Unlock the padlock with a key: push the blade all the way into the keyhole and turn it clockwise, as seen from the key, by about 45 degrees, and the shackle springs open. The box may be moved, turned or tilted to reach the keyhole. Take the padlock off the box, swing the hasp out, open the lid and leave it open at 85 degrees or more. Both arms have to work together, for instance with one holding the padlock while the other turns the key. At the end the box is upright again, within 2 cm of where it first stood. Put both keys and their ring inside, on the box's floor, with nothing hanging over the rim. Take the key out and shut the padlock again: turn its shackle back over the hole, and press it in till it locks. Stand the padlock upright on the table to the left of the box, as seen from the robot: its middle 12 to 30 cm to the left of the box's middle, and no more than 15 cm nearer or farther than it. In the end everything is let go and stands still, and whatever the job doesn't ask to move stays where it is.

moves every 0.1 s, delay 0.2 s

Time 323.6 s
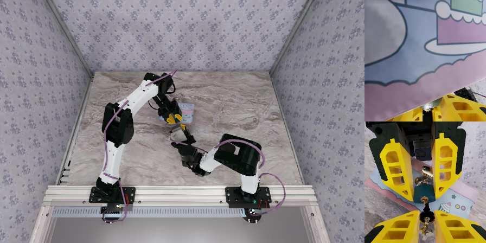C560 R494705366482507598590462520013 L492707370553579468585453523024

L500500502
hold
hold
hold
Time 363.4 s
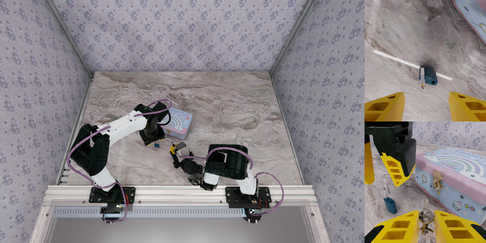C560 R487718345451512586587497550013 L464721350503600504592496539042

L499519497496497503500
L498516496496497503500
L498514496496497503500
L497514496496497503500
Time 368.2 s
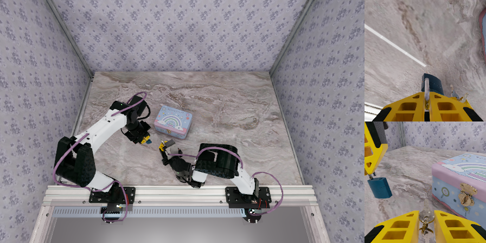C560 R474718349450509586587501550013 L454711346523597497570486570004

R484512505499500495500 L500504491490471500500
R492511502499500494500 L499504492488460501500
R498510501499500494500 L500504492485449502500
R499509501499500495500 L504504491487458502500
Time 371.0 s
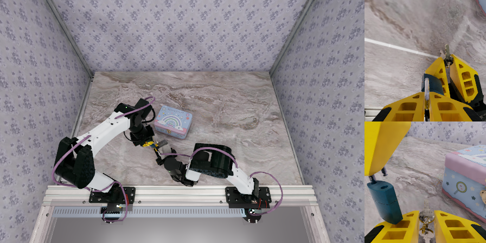C560 R468723350451514586586496550013 L459712342525597494591478534004

R500496501 L501502498
R499496500 L501501498
R499496500 L500500498
R499496500 L500500498
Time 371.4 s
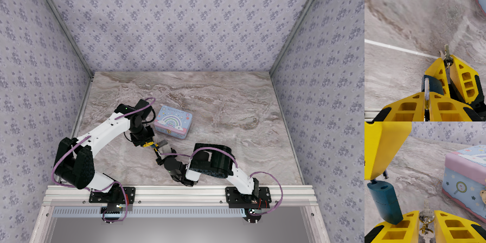C560 R468723350451513586586496550013 L460712342525597495591478534004

R499496500 L500500498
R499496500
R499497500
R500497500
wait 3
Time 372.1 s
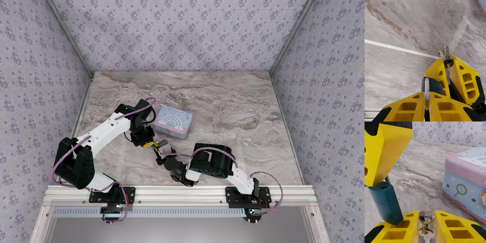C560 R467722350451512586586497550013 L460712342525597495592478534004

L497497499
L494492500
L490492501
L487492502
L486493502
L485494504
R501502500 L484494506
R501502501 L484494507503502501500
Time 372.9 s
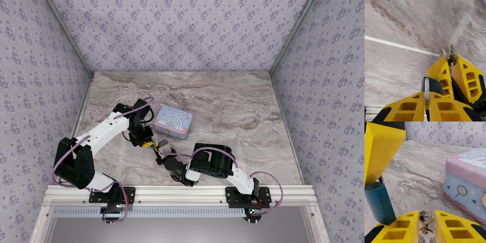C560 R467721350450512586586498550013 L458712341527596492591478535004

R501503501 L486494508504502501500
R501504500 L490494509504501501500
R501505500 L493494510505501501500
R501505500 L494494510505501501500
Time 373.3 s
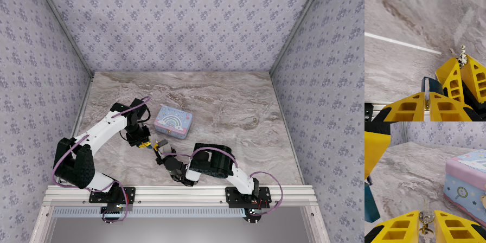C560 R467721350450511586586499550013 L455712341526596489591479535004

R501504500 L495494511506500501500
R501504500 L495494512506500501500
R501504500 L495494511506500501500
R501504500 L496494511506500501500
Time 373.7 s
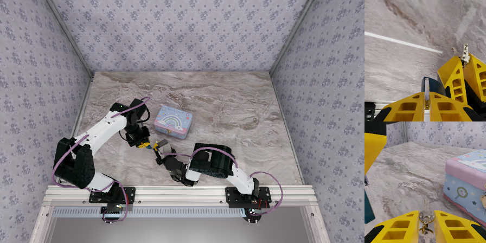C560 R467721350450511586586499550013 L455712341526596489592479535004

R501503500 L498495509505500501500
L499496507504500501500
L499498505
L499499503
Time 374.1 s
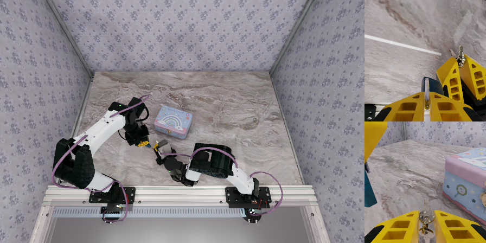C560 R467722350450512586586497550013 L454710342526596492591478534004

L500500502
hold
hold
hold
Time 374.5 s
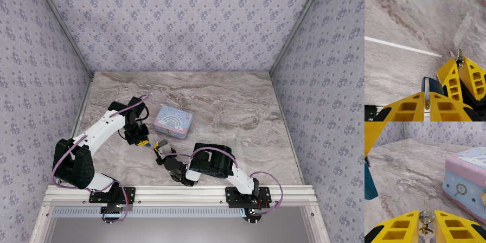C560 R467722350451512586586497550013 L454710343525596492592479534004

hold
hold
hold
hold
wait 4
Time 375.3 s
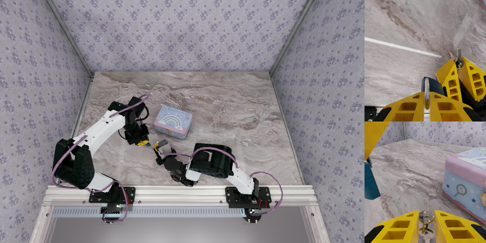C560 R467722350451512586586497550013 L454710343525596493592478534004

R512497500 L501508501501494505500
R524494500 L501517502501489510500
R534491499 L501525502501483514500
R535487501 L501532499500481516500
R532484499501496504500 L498538499499478518500
R530483497501493504500 L497541499498477520500
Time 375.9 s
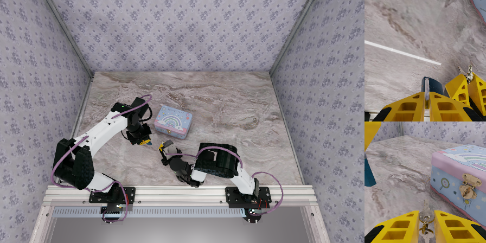C560 R478721350452515587587494549013 L456712345518598500589483542004

R527481494501490504500 L495539499498482516500
R522481493501488503500 L494533498498487511500
R514483492501488503500 L492526496498492507500
R509487492501488503500 L493522495497495506500
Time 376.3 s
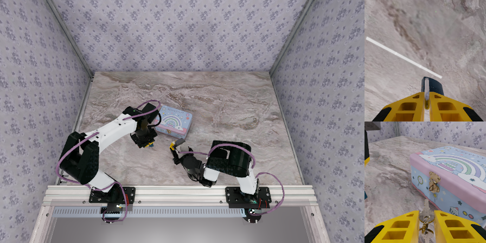C560 R490717349449515584585496552013 L457720346506600502583494556004

R507490492500489502500 L494521494496497505500
R506492493500490501500 L494521492496498505500
R505492494501491501500 L494520491495498506500
R504497494500492499500 L493519490495498506500
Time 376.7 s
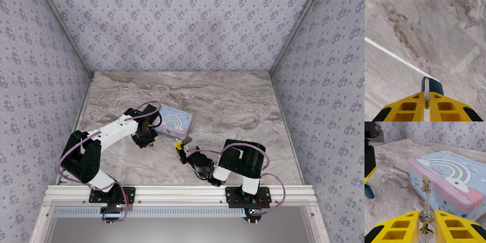C560 R494712348443514581581499558013 L457722347506600504581493558004

R504502494500493498500 L494519491495499505500
R501502494500494498500 L494518490495499505500
R499504496500495497500 L494519489495499505500
R498505497500496498500 L493520489495499505500
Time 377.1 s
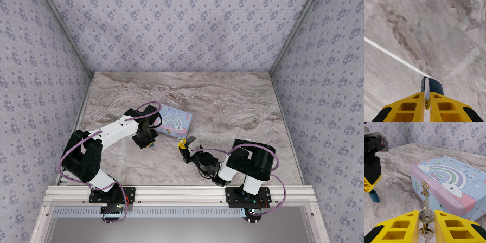C560 R496710347439513578579499561013 L457723347505600505581493558004

R499505497500496498500 L493521489495499506500
R499505497500497498500 L493521489495499506500
R499505498500497498500 L494519490495499505500
R499504498 L494518489495499505500
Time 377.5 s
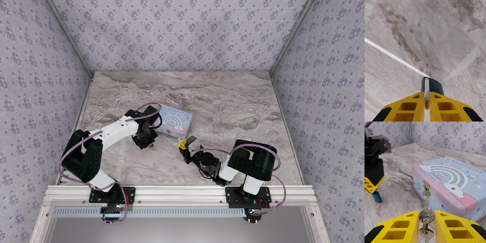C560 R496710347438513577578499563013 L457724347505600505581493558004

R499503499 L494517489494499505500
R500503499 L494516489494499505500
R500502500 L494516489494499505500
R500502500 L494515489494499505500
